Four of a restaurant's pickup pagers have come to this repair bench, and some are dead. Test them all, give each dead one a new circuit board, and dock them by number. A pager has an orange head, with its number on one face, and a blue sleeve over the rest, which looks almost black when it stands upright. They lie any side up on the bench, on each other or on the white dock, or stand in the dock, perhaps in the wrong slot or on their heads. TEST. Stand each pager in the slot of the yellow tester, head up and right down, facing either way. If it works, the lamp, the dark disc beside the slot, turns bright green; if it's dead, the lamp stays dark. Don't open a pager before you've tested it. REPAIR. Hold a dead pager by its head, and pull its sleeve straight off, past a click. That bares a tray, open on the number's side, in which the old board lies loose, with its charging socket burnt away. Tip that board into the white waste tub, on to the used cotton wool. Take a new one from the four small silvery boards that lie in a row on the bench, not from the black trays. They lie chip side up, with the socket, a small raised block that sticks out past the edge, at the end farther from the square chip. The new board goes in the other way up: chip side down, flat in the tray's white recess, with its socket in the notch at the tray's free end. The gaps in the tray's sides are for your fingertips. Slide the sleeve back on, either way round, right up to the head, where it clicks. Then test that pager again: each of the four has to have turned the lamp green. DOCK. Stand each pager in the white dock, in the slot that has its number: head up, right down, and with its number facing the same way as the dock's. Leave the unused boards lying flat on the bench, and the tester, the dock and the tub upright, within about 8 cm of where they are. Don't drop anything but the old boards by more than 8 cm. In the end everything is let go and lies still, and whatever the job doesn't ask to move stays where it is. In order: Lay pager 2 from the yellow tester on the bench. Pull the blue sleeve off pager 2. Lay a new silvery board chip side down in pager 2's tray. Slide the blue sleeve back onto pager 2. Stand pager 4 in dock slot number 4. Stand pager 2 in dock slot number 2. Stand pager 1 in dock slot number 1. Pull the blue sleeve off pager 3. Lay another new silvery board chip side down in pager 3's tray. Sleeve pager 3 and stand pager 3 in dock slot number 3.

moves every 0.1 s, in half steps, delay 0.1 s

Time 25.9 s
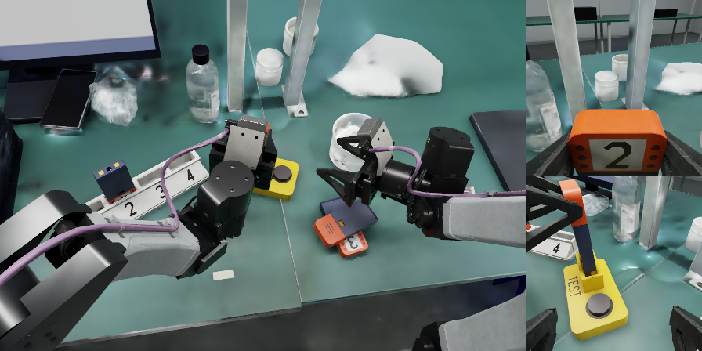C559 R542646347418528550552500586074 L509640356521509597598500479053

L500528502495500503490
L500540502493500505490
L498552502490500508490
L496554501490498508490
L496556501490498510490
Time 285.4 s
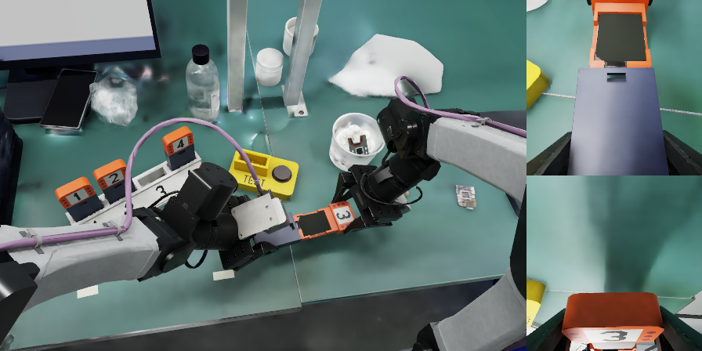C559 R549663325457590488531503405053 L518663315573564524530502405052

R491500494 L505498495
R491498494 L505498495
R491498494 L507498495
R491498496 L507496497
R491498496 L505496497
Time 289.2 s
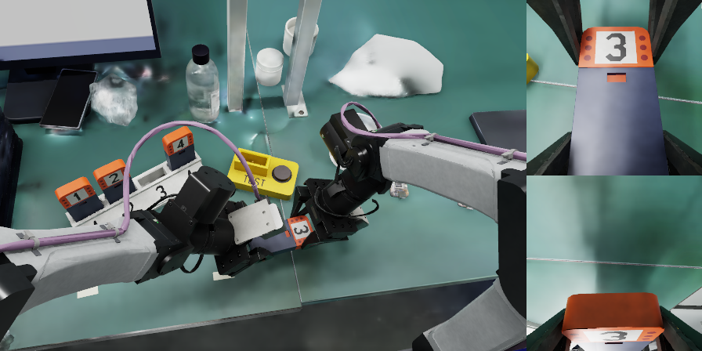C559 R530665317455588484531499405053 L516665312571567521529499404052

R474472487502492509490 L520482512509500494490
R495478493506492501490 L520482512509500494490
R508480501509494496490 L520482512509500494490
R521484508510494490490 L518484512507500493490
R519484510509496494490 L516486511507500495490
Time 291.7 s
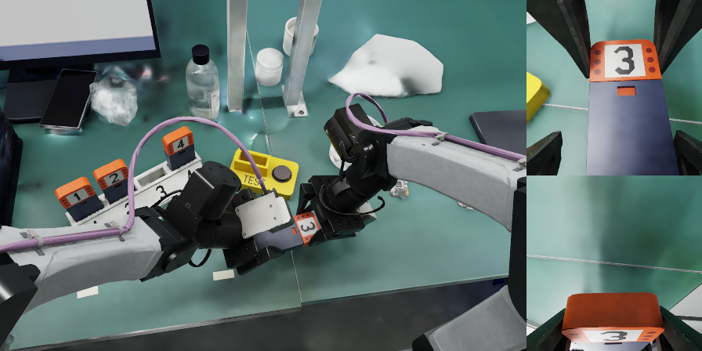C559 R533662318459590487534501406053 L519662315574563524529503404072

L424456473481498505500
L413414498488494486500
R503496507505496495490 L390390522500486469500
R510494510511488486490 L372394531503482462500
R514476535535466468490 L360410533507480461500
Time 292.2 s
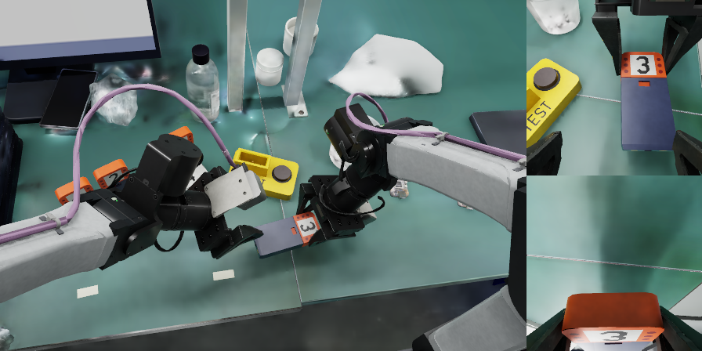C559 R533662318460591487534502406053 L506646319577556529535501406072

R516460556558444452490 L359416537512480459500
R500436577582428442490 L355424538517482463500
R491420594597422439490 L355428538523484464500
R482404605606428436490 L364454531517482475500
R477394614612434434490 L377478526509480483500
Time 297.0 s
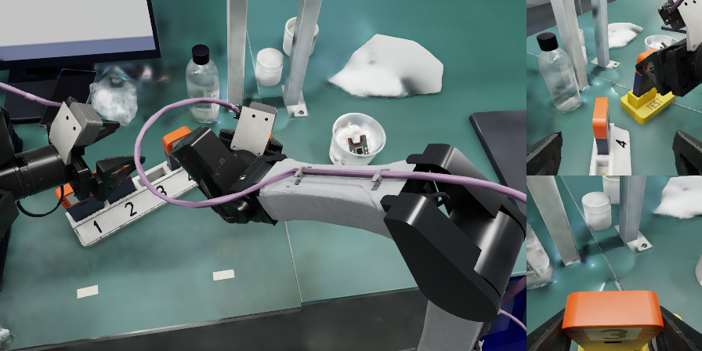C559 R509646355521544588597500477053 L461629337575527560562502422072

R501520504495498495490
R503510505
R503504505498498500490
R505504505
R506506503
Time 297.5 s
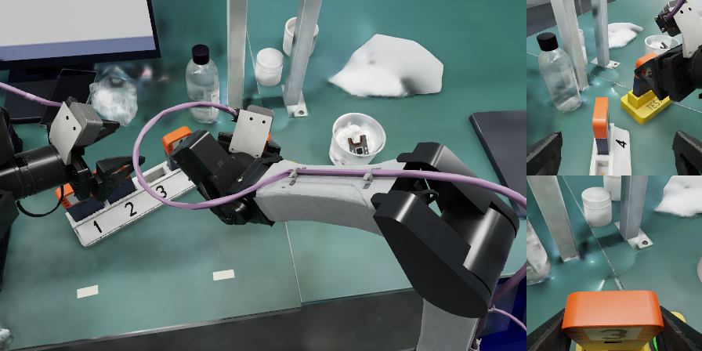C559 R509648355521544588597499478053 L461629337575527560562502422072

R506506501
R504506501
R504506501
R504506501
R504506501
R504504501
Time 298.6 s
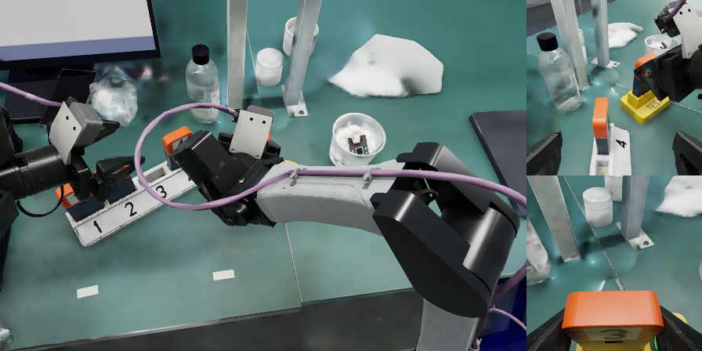C559 R509648356520544588598499478053 L461629337575527560562502422072

hold
hold
hold
hold
hold
hold
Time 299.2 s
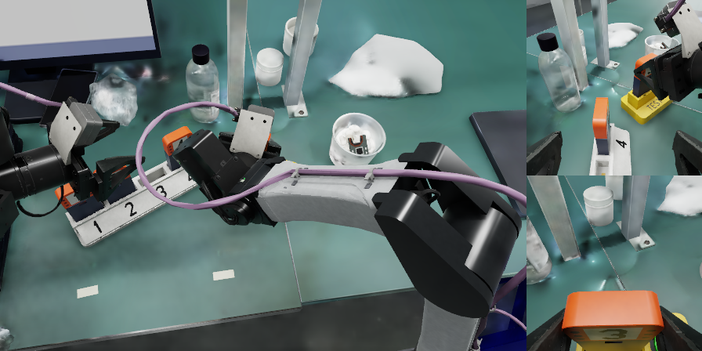C559 R509648356519544588598499479053 L461629337575527560562502422072

R500502498 L490512488493502505500
R498500498 L478526476488504512500
R494490499500500502490 L459528460480508519500
R492482499501500504490 L449524446476514522500
R490464500502500509490 L439510444476516520500
R489446502508500512490 L438504442476518518500
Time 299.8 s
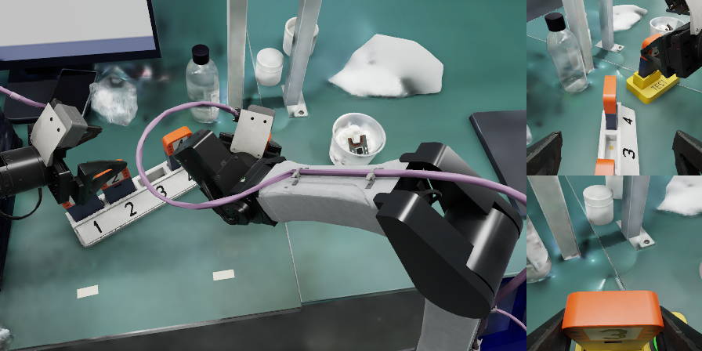C559 R509648356519545587598499479053 L452630335572537559562503422072

R489428502512500514490 L436502439477518512500
R490412500515500517490 L436500437478518508500
R490406500517500519490 L431496442479516502500
R487408502517502519490 L428496448478514496500
R477420502515494517490 L431502465481506492500
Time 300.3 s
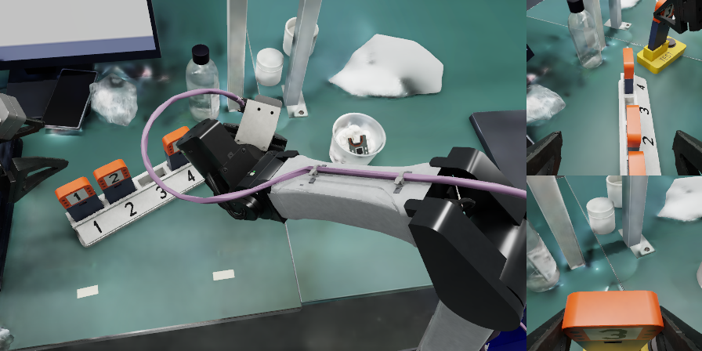C559 R510639355516544588598506479053 L431623331568548556560508420072

R465428502511488516490 L437504476485500491500
R418426493510452512490 L466506484488498490500
R375422481510422510490 L487506492490498490500
R341414460526392505490 L506508491490502488500
R316406441540372503490 L512510490490502488500
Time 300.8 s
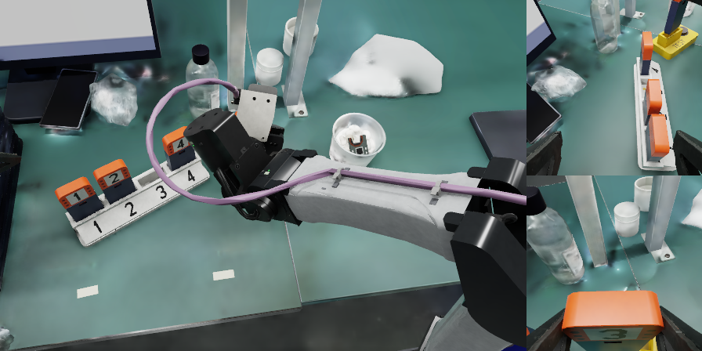C559 R503635353497546589600506501053 L420622330565550558563508423072

R325430433542388504490 L512510490490502488500
R342446434538410505490 L512512490490504488500
R352462444526440511490 L512512490490504488500
R358484453514462511490 L512510490490504488500
R377496485510478512490 L510510490492502490500
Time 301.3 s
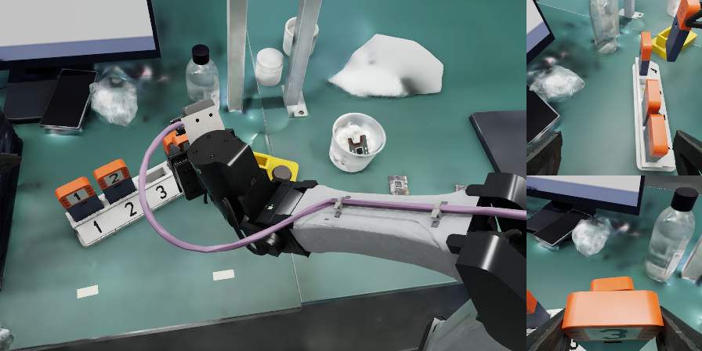C559 R479635341450540577584498555053 L421623330566550557563506422072

R392482514509486518490 L507504493495502493500
R416470533508494520490 L505502495
R431468542508498522490 L503502496
R451476536505500519490
R463488526501502516490
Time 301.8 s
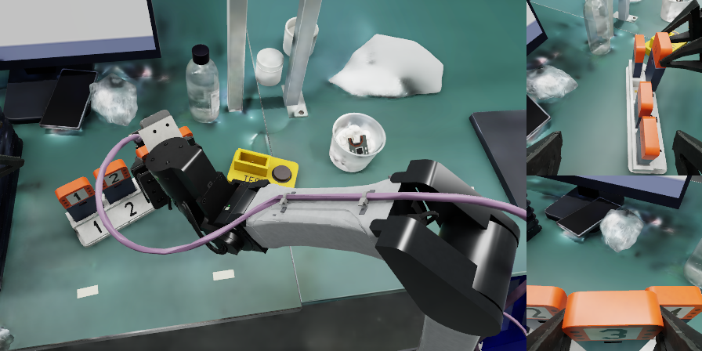C559 R466642342446543572579497561053 L422623329568548555562502422072

R469488514501502514490
R468486508501500514490
R468478508503500515490
R470472511505500515490
R470470511505500515490
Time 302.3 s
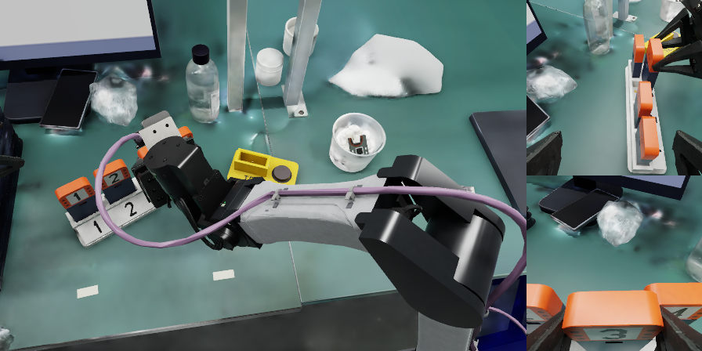C559 R466645343447546571579497561053 L422623329568548555562502422072

R470470511505500515490
R470470511505500515490
R470472511505500515490
R474472507505500515490
R481476505506500513490
R486478501504500511490
R490484500505500507490
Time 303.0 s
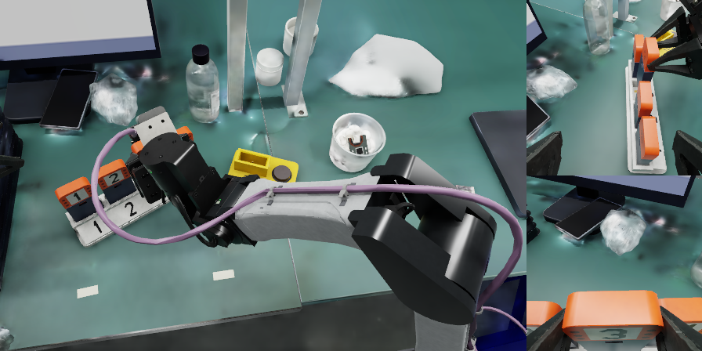C559 R463643344445542572579500561053 L422623329568548555562502422072

R494492499
hold
hold
R502504498
R502504498
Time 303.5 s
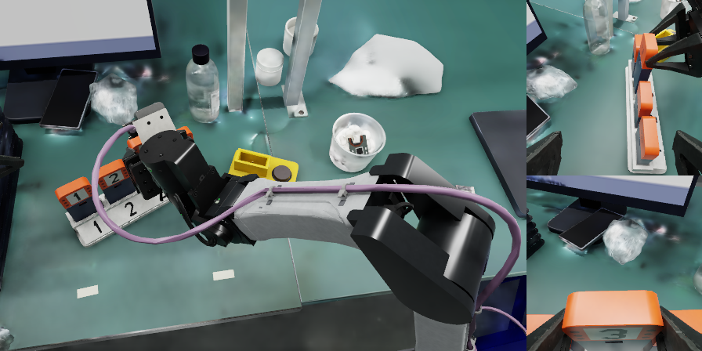C559 R462641345444539573580502561053 L422623329568548555562502422072

R502504498
R502504498
R502504498
R502504498
R502504498
R502504498
R502504498
R502504498
R502504498
R502504498
R502504498
R502504500
R500504498
R500504498498500500490
R500510498
R498516498
R498522500496500499490
R500526500496500497490
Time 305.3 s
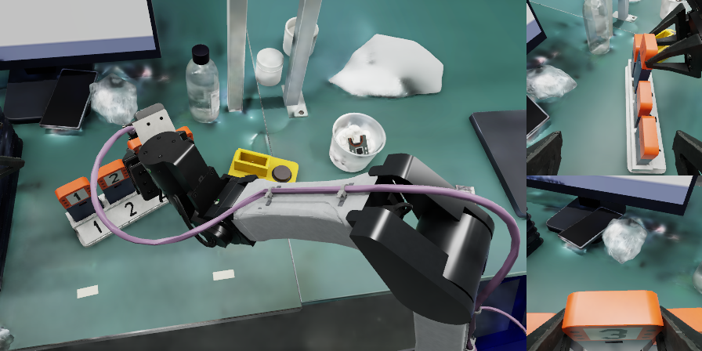C559 R462642345444540573580501560053 L422623329568548555562502422072

R500526500
R500522500498500498490
R500524500496500497490
R500526500
R502532498497500495490
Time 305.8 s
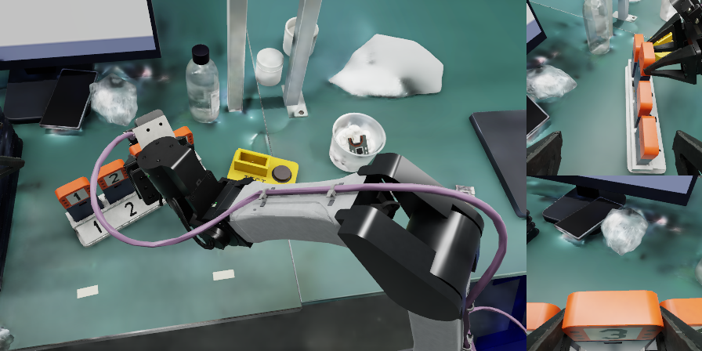C559 R462646345445542572580500560053 L422623329568548555562502422072

R502544498495500493490
R505552497494500491490
R507562497492500488490
R505554497492500488490
R503542496494500489490
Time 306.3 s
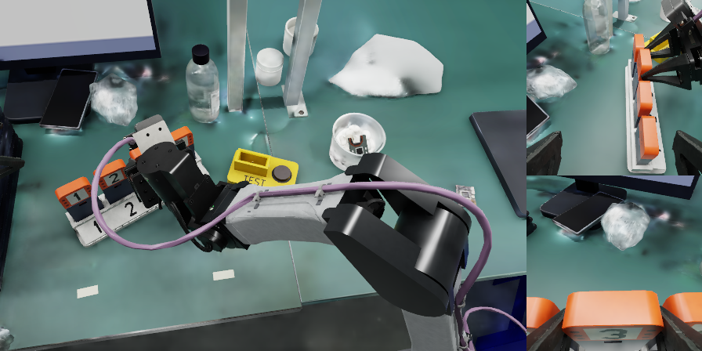C559 R461650345445543572580500560053 L422623329568548555562502422072

R500526498496500491490
R498516500497498493490
R496512499497500493490
R496508499497500495490
R496508499
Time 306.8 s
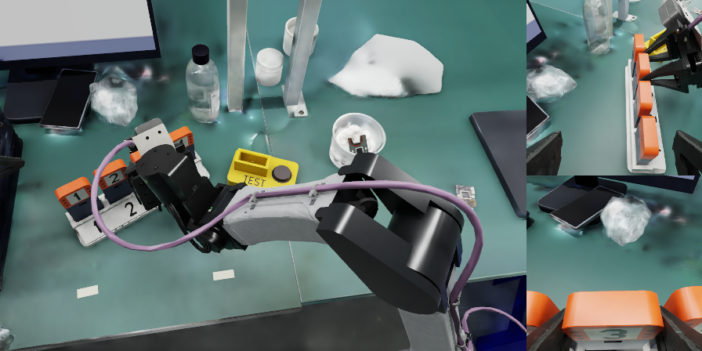C559 R461652345446544572580499560053 L422623329568548555562502422072

R498506498
R498508498
R498508498
R498506498
R498506498
R498506498
R498506498
R498506498
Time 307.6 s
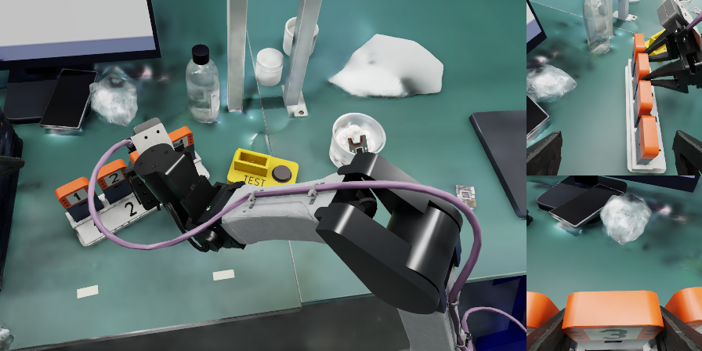C559 R461652345447545572580499560053 L422623329568549555562502422072

R498506498
R500506498
R500504498
R500504498
R500504498
R500504498
R500504498
R500504498
R500504498
R500504498
R500504498
R500504498
R500504498
R500504498
hold
R500504498
R500502498500500500514
R502500498500500500507
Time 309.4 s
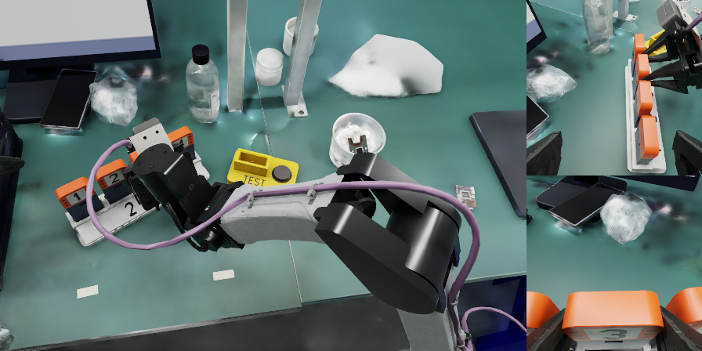C559 R461652345447545572580498560053 L422623329568549555562502422072

R509506494497502493506
R518508491496502491500
R535504478491504482500
R547492466490506478500
R554456461493506482500
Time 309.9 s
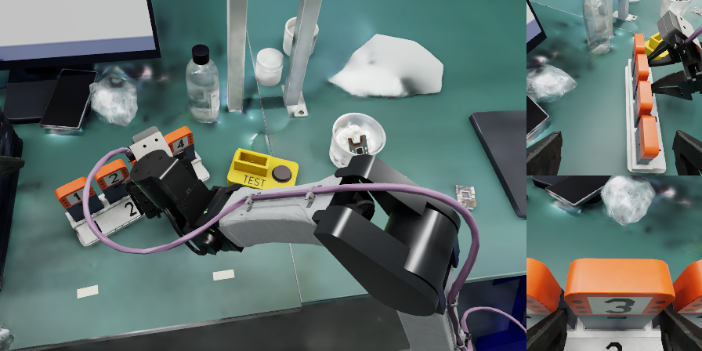C559 R463657342450553569579494561060 L422623329568549555562502422072

R554414463499506494500
R579400478499506496500
R607412492494504491500
R649436510483508481500
R676452525476510475500
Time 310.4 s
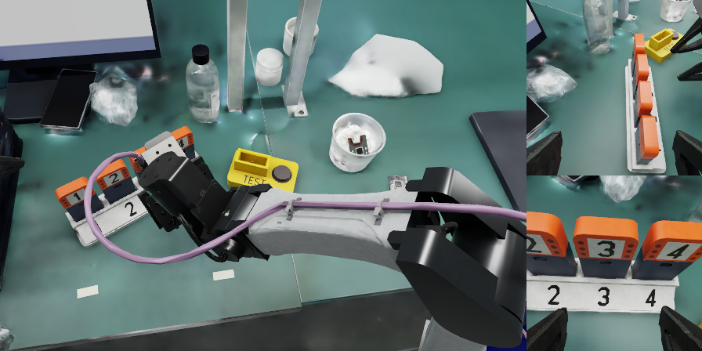C559 R474648333455562564578491563060 L422623329568549555562502422072

R691456536472514474500
R689456531470516476500
R683454524467518480500
R677452521466520484500
R671440524467524490500
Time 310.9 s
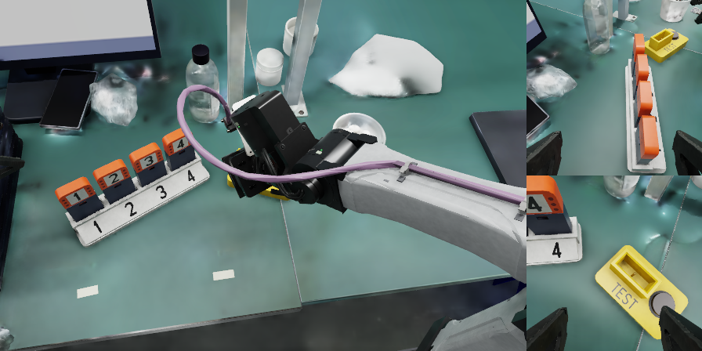C559 R510641341474579556585491552060 L422623329568549555562502422072

R664430525470526496500
R662428524469528500500
R661430520469530502500
R655428529479534504500
R648436538487536506500
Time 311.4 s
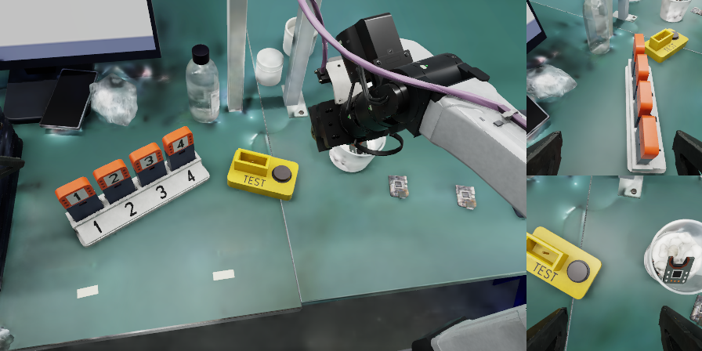C559 R543628351487589545595498530060 L422623329568549555562502422072

R613454539495530503500
R584464538504522501500
R545474521506510499500
R522476510508504500500
R513478507506500499500
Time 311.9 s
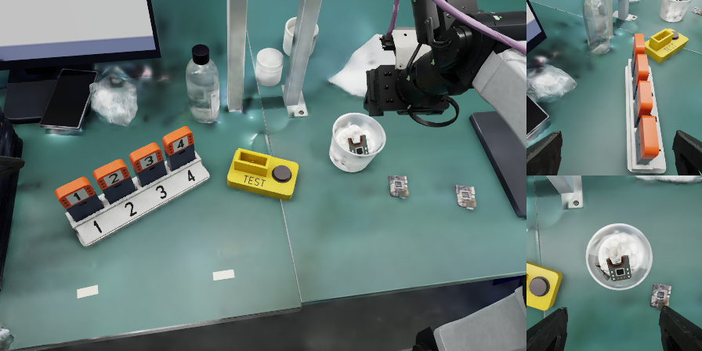C559 R561622358494590543599501512060 L422623329568549555562502422072

R513478507506500499500
R515478507506502499500
R513478508508502500500
R513482507506500499500
R507486503
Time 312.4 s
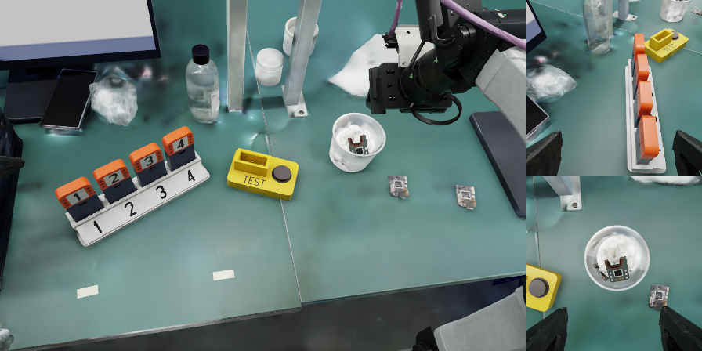C559 R562621358494590544599501511060 L422623329568549555562502422072

R504486503
R500490502
R500492500
R500494500
R500494500
R500494500
R500494500
R500494500
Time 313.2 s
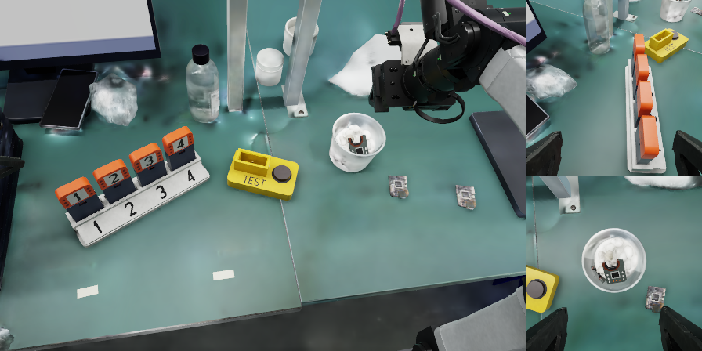C559 R562620359494589545599500512060 L422623329568549555562502422072

hold
hold
hold
hold
hold
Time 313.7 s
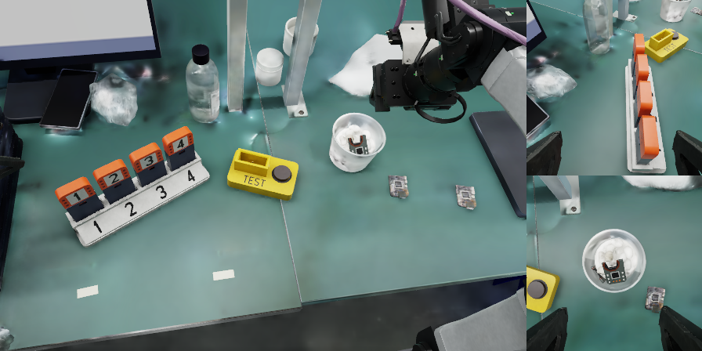C559 R562620359494589546599500512060 L422623329568549555562502422072

hold
hold
hold
hold
hold
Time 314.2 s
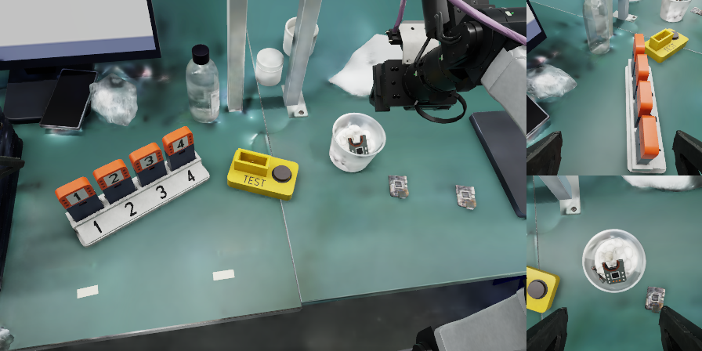C559 R562620359494589546599500512060 L422623329568549555562502422072

hold
hold
hold
hold
hold
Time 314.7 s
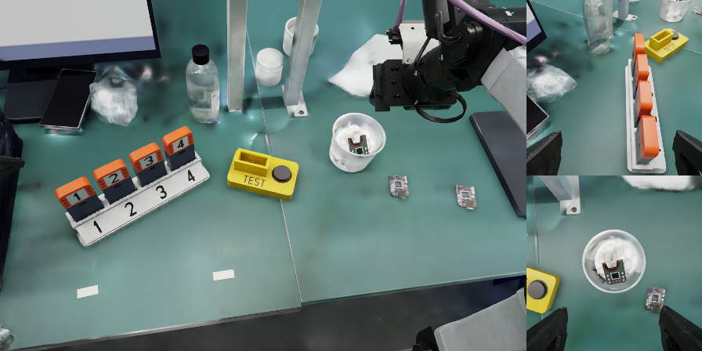C559 R562620359494589546599500512060 L422623329568549555562502422072

done
